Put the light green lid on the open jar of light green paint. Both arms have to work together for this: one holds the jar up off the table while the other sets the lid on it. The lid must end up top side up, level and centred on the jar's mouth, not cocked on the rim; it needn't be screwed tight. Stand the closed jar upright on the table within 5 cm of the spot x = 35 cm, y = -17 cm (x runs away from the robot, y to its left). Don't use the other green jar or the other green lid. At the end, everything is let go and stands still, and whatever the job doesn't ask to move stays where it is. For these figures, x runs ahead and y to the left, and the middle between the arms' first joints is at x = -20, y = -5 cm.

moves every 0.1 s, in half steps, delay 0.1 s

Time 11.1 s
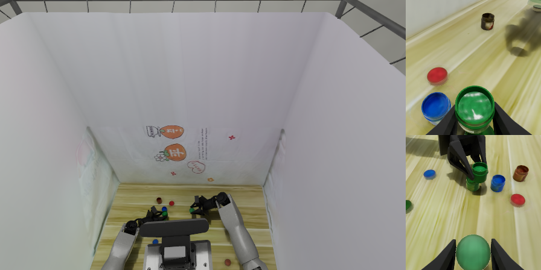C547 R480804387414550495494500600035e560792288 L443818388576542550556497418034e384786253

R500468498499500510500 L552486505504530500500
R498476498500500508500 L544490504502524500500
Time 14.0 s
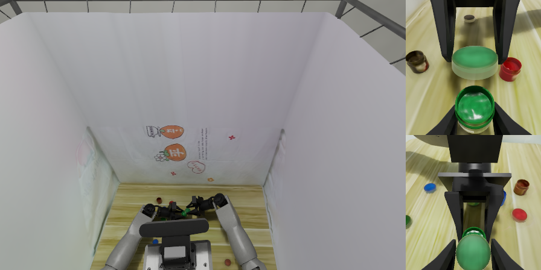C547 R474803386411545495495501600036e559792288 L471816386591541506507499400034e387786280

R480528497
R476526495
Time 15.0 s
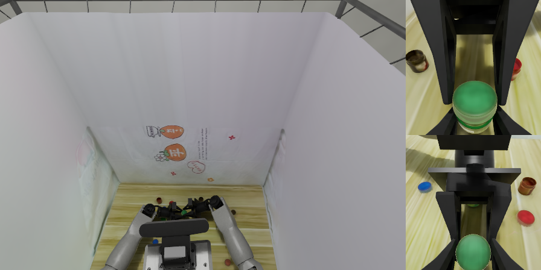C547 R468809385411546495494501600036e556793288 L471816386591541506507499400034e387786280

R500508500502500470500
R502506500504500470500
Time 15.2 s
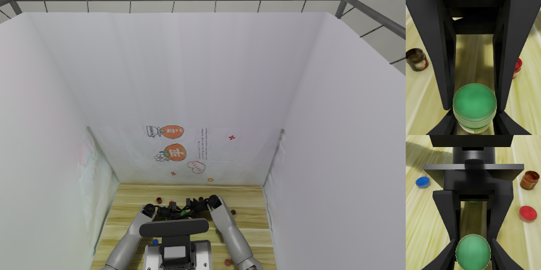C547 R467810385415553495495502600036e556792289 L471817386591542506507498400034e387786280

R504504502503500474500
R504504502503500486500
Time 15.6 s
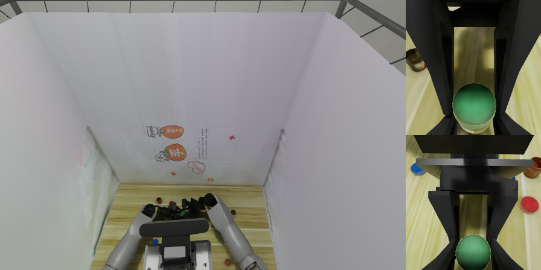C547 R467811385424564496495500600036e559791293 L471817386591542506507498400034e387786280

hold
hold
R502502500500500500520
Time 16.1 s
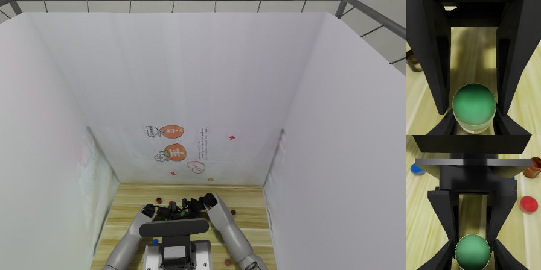C547 R467811385424564496495500600047e559791293 L471816386591542506507498400034e387786280

R498498498
R512480493500508504500
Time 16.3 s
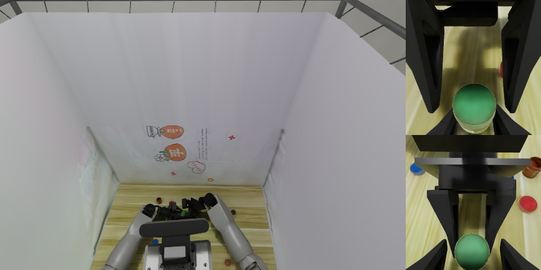C547 R468810386424564496495500600054e559791293 L471816386591542506507498400034e387786280

R527462487500516508500
R543454476499526510500
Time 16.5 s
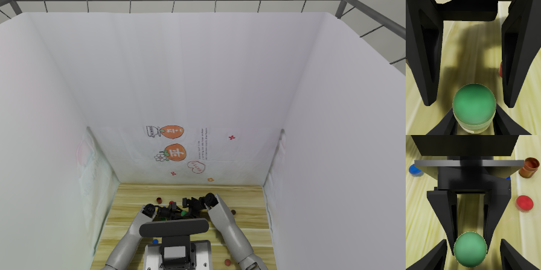C547 R469808386423563499499499600054e560791291 L471816386591542506507498400034e387786280

R550462465497532510500
R528482467498520506500
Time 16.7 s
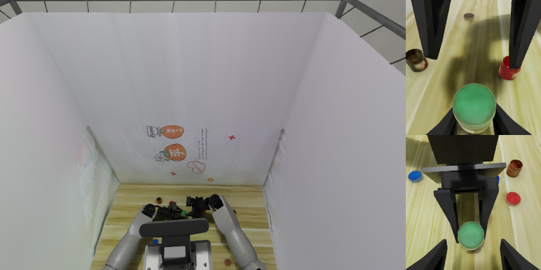C547 R474802385421560508509499600054e561792285 L471816386591542506507498400034e387786280

R526492465498520504500 L512500507500498500500
R536488470500528504500 L523502511500494500500
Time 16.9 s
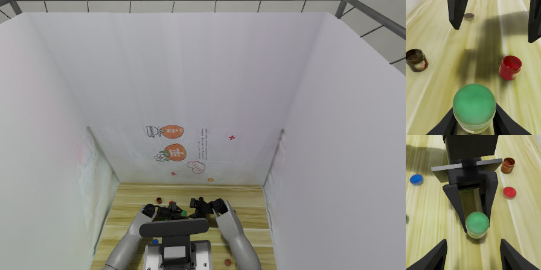C547 R478801382421559514517499599054e562793277 L471816386591542506507498400034e387786280

R550476465502536506506 L537502518500490500500
R545488450498534506506 L547504521500490500500
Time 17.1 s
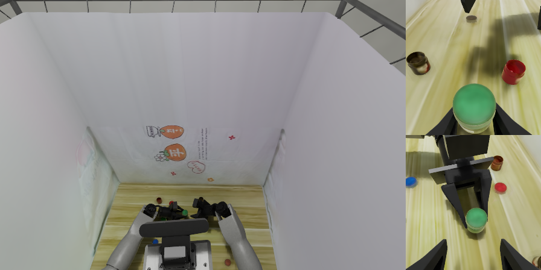C547 R483798382422558525529498596055e562793270 L473816388591541508509499400034e389787281

R541488450498534506506 L555504521500490500500
R543484452500534506500 L557502525500488500500
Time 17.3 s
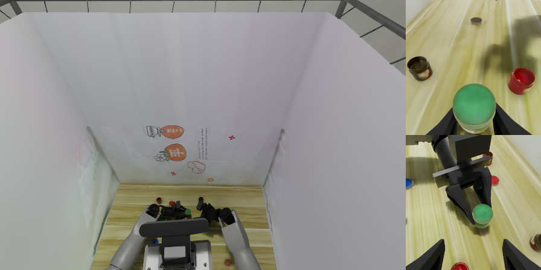C547 R488797378425557534540498592059e561793259 L478816389591541511513499401034e392788281

R546482459500536504505 L557502527500486500500
R544484456500536506500 L557504525500486500500
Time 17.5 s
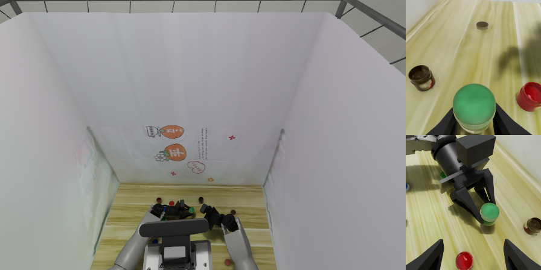C547 R493794375429555544552498586062e558792249 L484816392590541515517499401034e396789282

R544482456500536506505e430482394 L559504523500488500500
R544484458500534506500 L555502523500488500500
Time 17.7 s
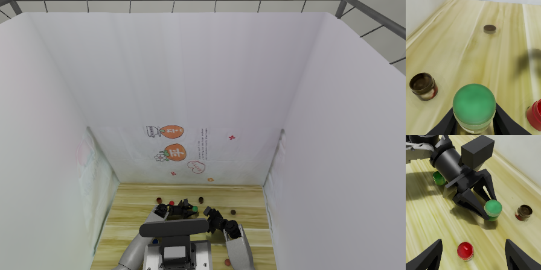C547 R498792371435554553562498578064e553791239 L489817394589541519521499402034e401791282

R524490471500522504500 L535500518500492500500
R519492477500518504500 L527500514500494500500
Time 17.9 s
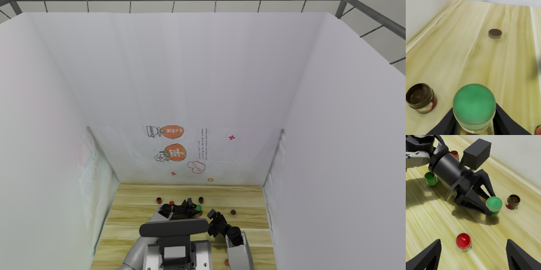C547 R503790368440553560570499571066e547789231 L494817395589541522525499403034e405792283

R527488481500520502500 L525502515500494500500
R529486482500522502500 L523506515500492502500
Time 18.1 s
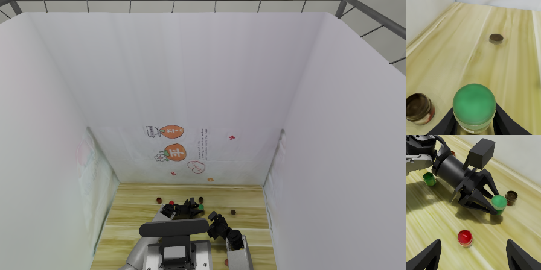C547 R505790367443552564574499567066e544787227 L497817396588540523526499403034e407792283

R517494479498514504500 L521502511500494500500
R515496485500512504504 L516500509
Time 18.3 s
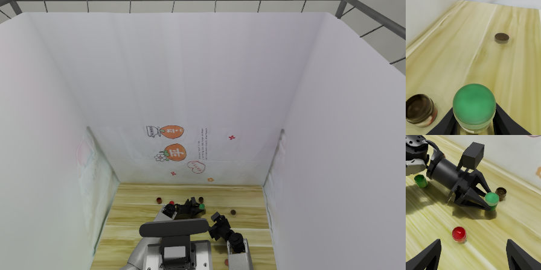C547 R508788365447552568579499562066e540786223 L498818398588541526529499404034e409792283

R517496491500512502505 L512502507500496500500
R511494489500510502500 L510500509
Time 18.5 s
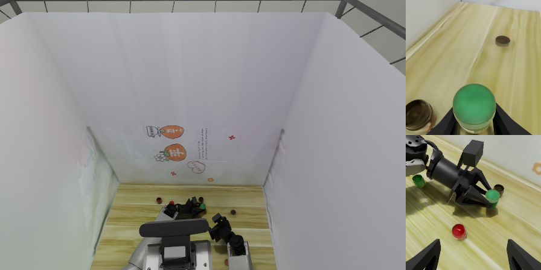C547 R510788364450552570581500558068e538785220 L500818398588540527530499404034e410793284

R509496488500508502500 L510502507
R513496491500508502500e501490480 L508504504
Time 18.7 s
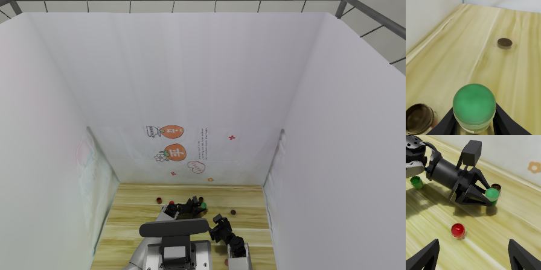C547 R510788363452551571583500556070e536784218 L501817399588540527530499405034e411793284

R513494491500508502500e505490482 L508504506500496502500
R506496492 L506502506
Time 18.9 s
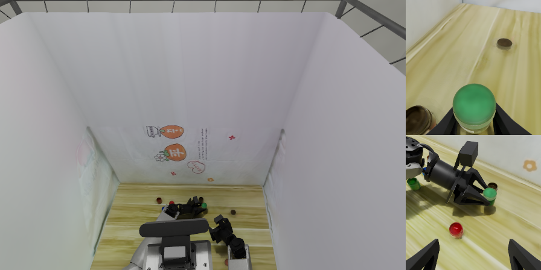C547 R512787363454551573585500553070e535783217 L502818399587540528531499405034e412793284

R502500494 L504502504
L502502500
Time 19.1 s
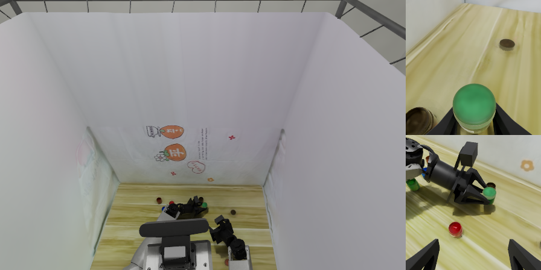C547 R512787362455551573585500552070e536782216 L502818400587540529532499405034e412793284

hold
hold
L500504502
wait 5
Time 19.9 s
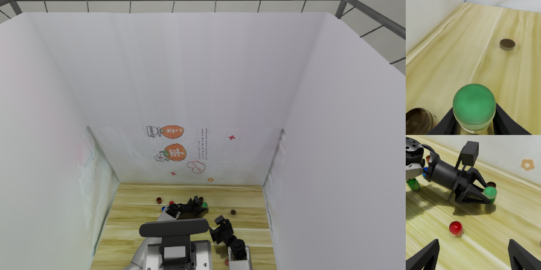C547 R512787362455551573585501552070e536782215 L502818400587541529532499405034e413793284

L508518502
L514532505
L516538505
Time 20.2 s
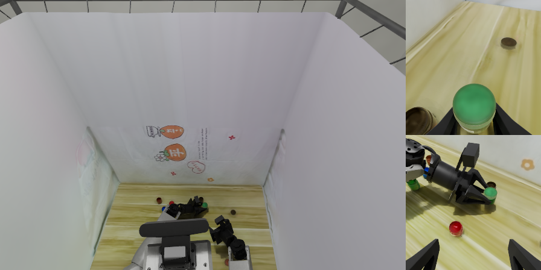C547 R512787362455551573585501552070e536782215 L503820400586541529532499405034e413793284

L512530503
L504522504
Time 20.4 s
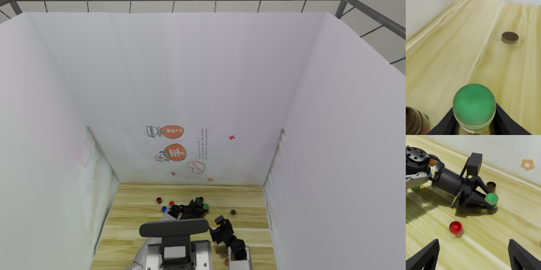C547 R512787362455551573585501552070e536782215 L505824400586541529532498405034e415793285

L502516504
L502514502
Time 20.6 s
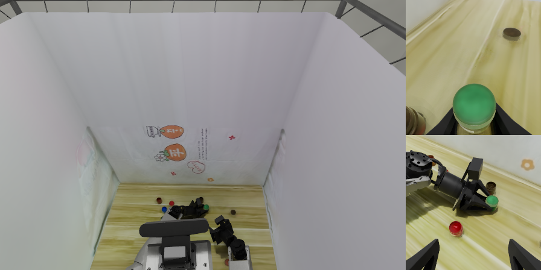C547 R512787362455551573585501552070e536782215 L505826400586541529532498405034e416793285

L502512502
L502508502
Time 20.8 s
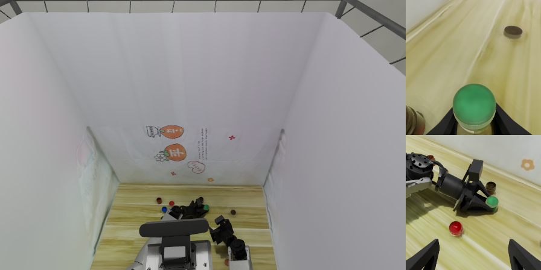C547 R512787362455551573585501552070e536782215 L505828400586541529532498405034e416793285

L500510502
L500510502
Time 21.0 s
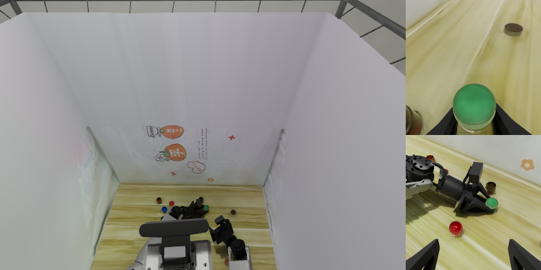C547 R512787362455551573585501552070e536782215 L505829400586541529532498405034e416793285

L500510502
L498508500
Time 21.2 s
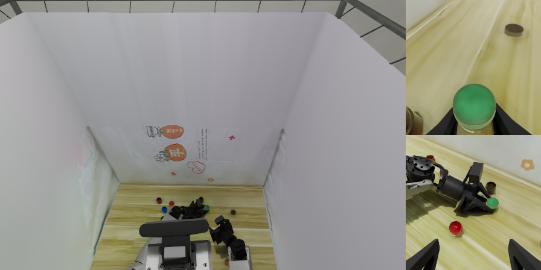C547 R512787362455551573585501552070e536782215 L505829401587540529532499405034e416793285

L498508498
L498508498
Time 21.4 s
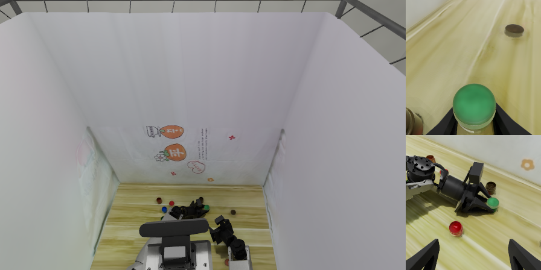C547 R512787362455551573585501552070e536782215 L506829401587540529532499405034e417793286

L498508498
L498508498
L498508498
L498506498
L498506500
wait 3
L498502498498500500514
L498502498498500500510
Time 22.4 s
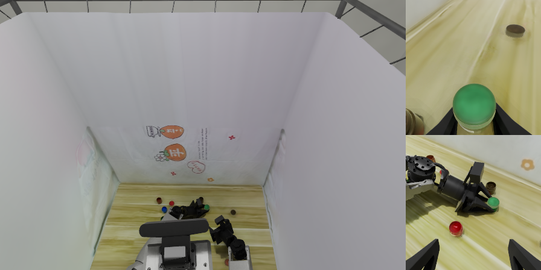C547 R512787362455551573585501552070e536782215 L506829401587540529532499405036e417793286

L500500500500500500507
hold
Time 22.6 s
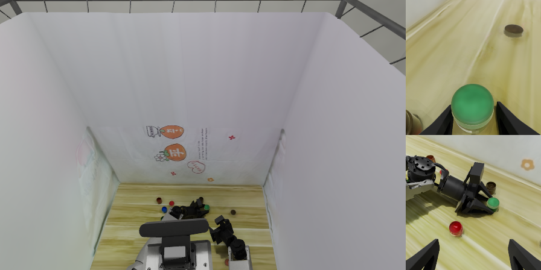C547 R512787362455551573585501552070e536782215 L506829401587540528531499405043e417793286

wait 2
L486478497
L476456493
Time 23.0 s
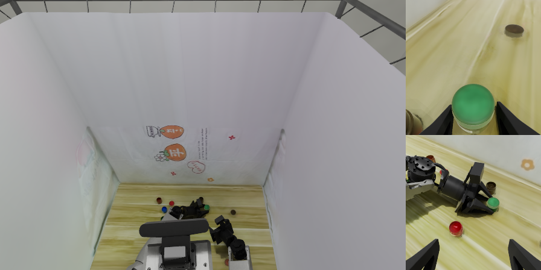C547 R512787362455551573585501552070e536782215 L506829401587540529532499405043e416793286

L457434482500502500509
L443416479502502498509
